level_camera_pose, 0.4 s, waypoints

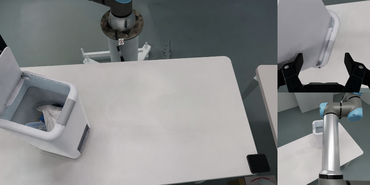R -402 559 362, 16 91 -38, -99 14 -6, 79. Camera 994, 2 89 46, 100 -2 0
R399640340516591462401514494079

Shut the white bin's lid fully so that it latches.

R405643339516591462401515494080
